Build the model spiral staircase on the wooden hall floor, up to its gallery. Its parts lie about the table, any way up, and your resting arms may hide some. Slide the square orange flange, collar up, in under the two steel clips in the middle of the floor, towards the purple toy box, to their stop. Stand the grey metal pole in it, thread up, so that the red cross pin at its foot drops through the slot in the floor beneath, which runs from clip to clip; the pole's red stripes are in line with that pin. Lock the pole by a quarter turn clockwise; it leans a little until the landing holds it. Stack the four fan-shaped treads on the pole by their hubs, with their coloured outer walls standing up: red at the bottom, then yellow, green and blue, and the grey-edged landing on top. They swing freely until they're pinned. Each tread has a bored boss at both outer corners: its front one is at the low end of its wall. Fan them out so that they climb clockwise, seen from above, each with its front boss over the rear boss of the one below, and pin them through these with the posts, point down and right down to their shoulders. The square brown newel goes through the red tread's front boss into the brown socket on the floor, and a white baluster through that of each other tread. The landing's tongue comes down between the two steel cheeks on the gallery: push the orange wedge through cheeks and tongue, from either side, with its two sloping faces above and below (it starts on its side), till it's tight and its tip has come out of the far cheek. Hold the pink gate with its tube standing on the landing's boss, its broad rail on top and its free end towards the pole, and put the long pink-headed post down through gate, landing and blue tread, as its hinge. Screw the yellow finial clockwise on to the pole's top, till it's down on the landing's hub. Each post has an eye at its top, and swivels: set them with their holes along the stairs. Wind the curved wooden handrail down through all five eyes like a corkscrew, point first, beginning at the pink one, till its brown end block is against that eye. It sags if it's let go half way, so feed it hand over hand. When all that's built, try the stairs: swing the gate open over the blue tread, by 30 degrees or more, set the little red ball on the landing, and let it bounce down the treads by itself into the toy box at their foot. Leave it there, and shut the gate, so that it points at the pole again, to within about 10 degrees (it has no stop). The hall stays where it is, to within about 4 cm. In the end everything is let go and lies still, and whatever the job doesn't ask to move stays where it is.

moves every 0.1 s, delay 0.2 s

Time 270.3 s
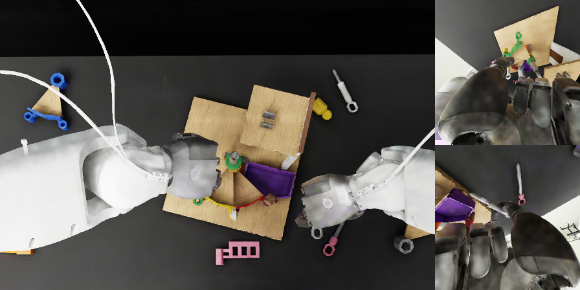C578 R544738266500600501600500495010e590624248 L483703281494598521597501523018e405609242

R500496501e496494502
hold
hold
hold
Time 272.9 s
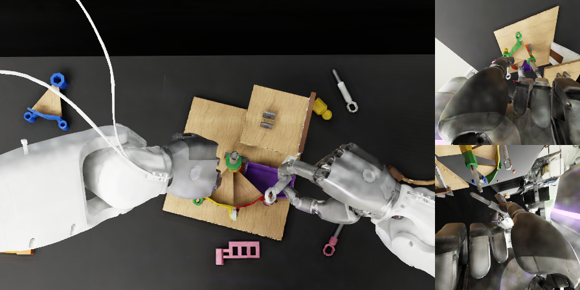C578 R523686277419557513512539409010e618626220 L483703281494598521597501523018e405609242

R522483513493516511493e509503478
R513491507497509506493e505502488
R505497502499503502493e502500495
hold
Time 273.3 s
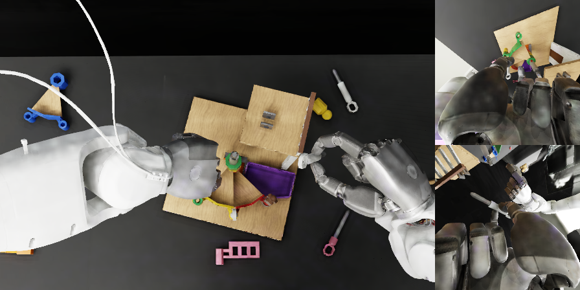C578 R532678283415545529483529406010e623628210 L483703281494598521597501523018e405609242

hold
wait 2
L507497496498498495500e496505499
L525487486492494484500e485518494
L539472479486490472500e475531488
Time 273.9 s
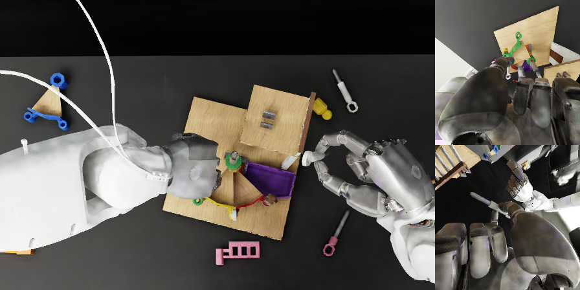C578 R532678283415544529483529406010e623628209 L485702281497598520597498524018e403612241

L537458481484486466500e470536480
L525451489485484467500e470535475
L511456497488486474500e476528475
L502473501493491484500e486517483
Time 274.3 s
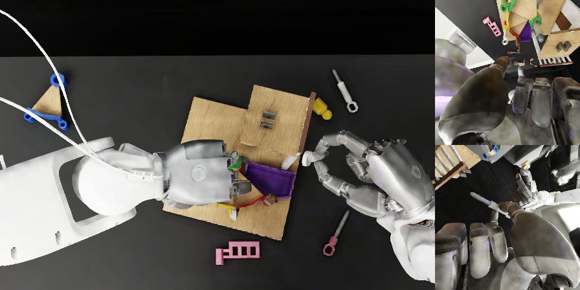C578 R532678283415544529483529406010e623628209 L499685273541591502581463546018e394623235

L500490501497496494500e495506493
L500498501
hold
hold
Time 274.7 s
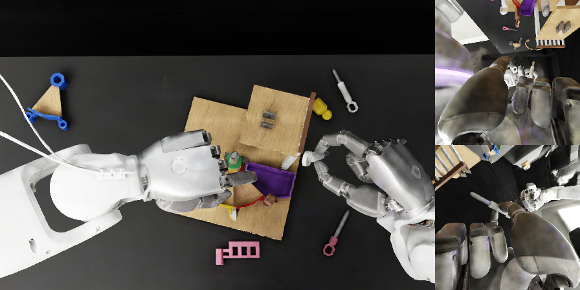C578 R532678283415544529483529406010e623628209 L500678273553585500571456555018e389629230

hold
L507496501499498496500e502502502
L522486503494492486500e505506508
L535477508486484476500e510511513
L537475513480478472500e514516517
L530480516476476474500e514518516
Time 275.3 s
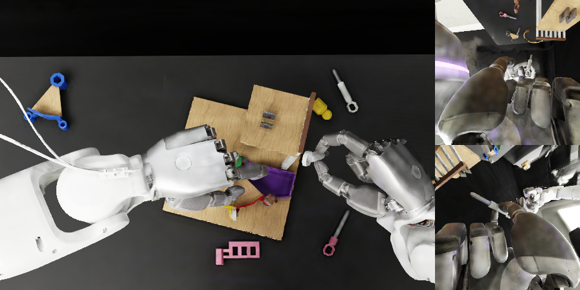C578 R532678283415544529483529406010e623628209 L508672276570572500552450569018e391631233

L519490516477479480500e513516513
L510498510484487488500e508511508
L504500503494495496500e503504503
hold
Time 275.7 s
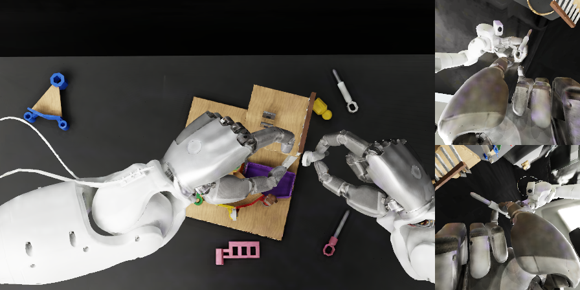C578 R532678283415544529483529406010e623628209 L517667282588548505513466593018e396637238

hold
hold
hold
L503503500500500499528
L505505501500500499528
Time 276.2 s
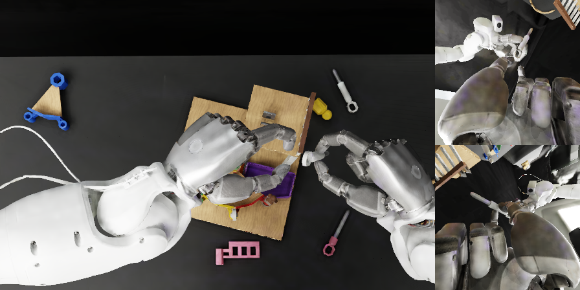C578 R532678283415544529483529406010e623628209 L517667282588548506513466593018e397638239

L506506500500500500513
L506505500
L504504501
L503503501
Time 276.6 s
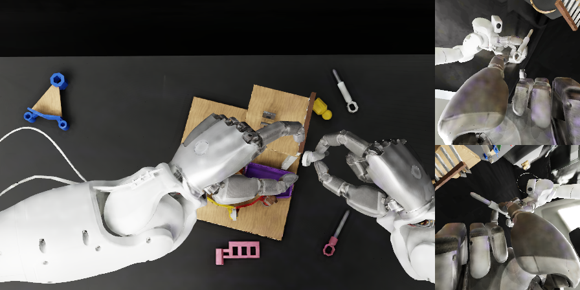C578 R532678283415544529483529406010e623628209 L520669282588547506512466593045e398639240

L504503500
L504503500
L504503500
L503503500
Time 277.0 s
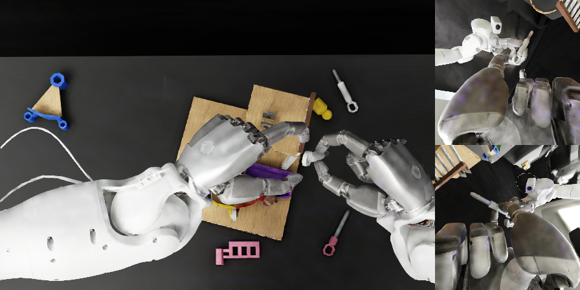C578 R532678283415544529483529406010e623628209 L522670282588547506512466593045e400639242

L503503501
L503503501
L503502500
L502501500
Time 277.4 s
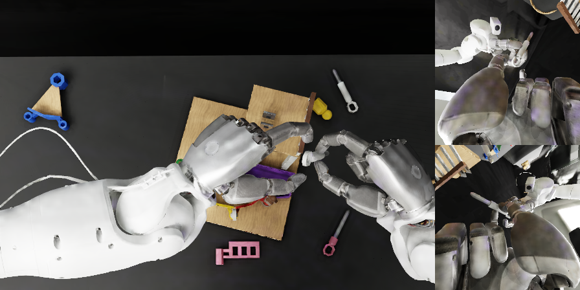C578 R532678283415544529483529406010e623628209 L523671282588547506512466593045e401640243

L502502500
L502502501
L503502501
L503502500
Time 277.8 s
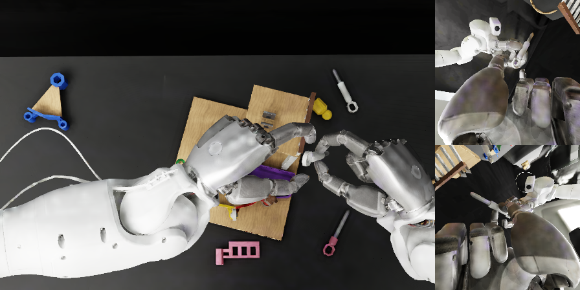C578 R532678283415544529483529406010e623628209 L524671283588547506512466593045e403640243

L503502500
L503502501
L502502500
L501502500500500500460
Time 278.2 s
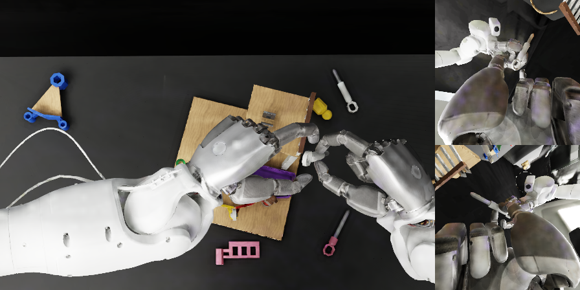C578 R532678283415544529483529406010e623628209 L525672283588547506512466593045e403641244

L500501500500500500460
L500500500500500500485
L500500500500500500485
L500501500500500500485
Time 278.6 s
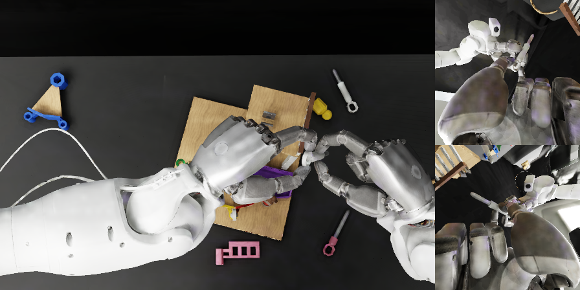C578 R532678283415544529483529406010e623628209 L525672283588547506512466593018e404641244

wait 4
R500500500500500500514
hold
R501499500500500500511
R501499500500500500505
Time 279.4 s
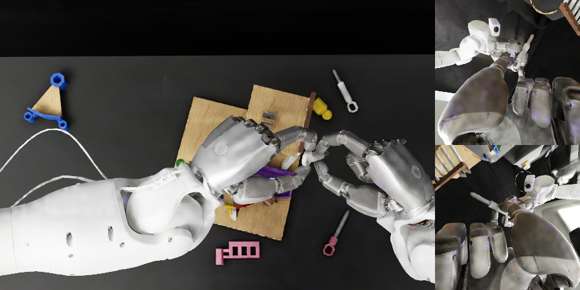C578 R532678283415545529483529406017e623628209 L525673283588547506512466593018e404641244

R501500499500500500516
R501500499500500500514
R502499499500500500509e502505493
R502499499e502505492
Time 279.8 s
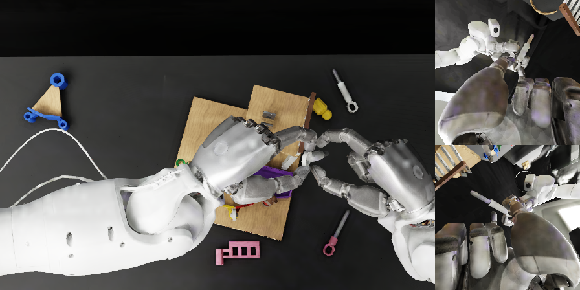C578 R533677283415544530482529406034e623629207 L525673283588547506512466593018e404641244

R507499497
R510495496
R512494496
R510495497
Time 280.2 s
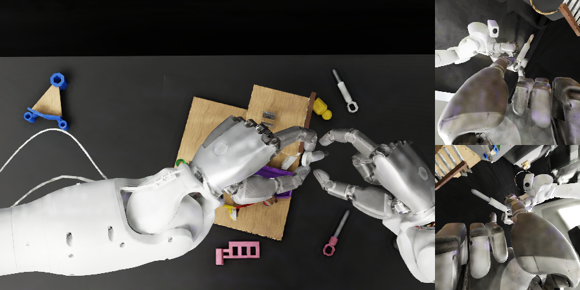C578 R536676282415545529482529406036e624629204 L525673283588547506512466593018e404641244

R511484497
R512473496
R508473498
R503477500
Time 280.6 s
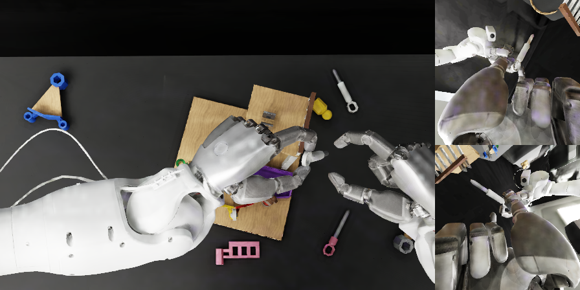C578 R540668280415545529483529406036e626627196 L525673283588547506512466593018e404641244

R501487501
R501497501
hold
hold
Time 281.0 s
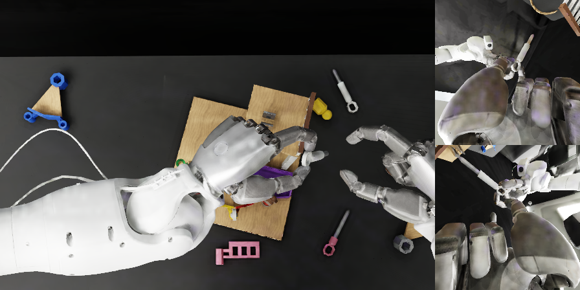C578 R541663280415544529482529406037e627627192 L525673283588547506512466593018e404641244

R501503502499499499500e500500502
R504512510498498495500e499500509
R508521519497498490500e498500517
R512529527495497486500e496500524
R517533535494497483500e494500531
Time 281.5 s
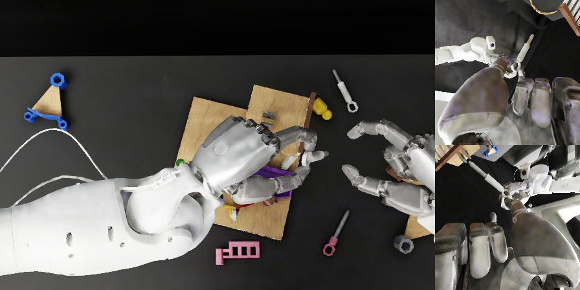C578 R544670287420555525488527404037e626627198 L525673283588547506512466593018e404641244

R521536541492497480500e491501535
R524533545492498479500e488502538
R526530546492500479500e486502538
R526525546491502480500e483502538
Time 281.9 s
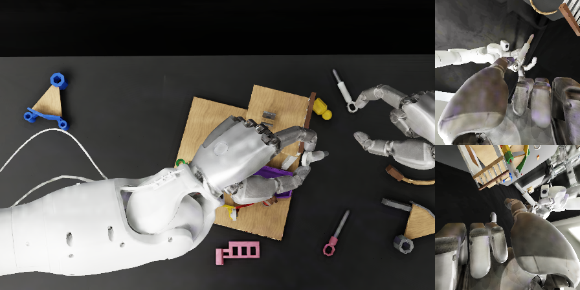C578 R553683303437576517496518402037e622627209 L525673283588547506512466593018e404641244

R525520543491503482500e481503536
R523515539492503483500e481503532
R520511532493504486500e482503528
R516507525494504489500e484503522
